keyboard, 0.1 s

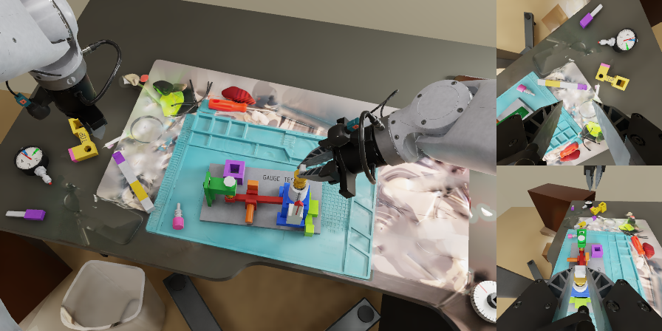R 97 612 323, -74 67 5, 10 3 99, 15. L -291 621 423, 0 100 -1, -68 1 74, 46. Camera 790, 0 88 48, 100 0 0

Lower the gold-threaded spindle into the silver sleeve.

R> f1 z12
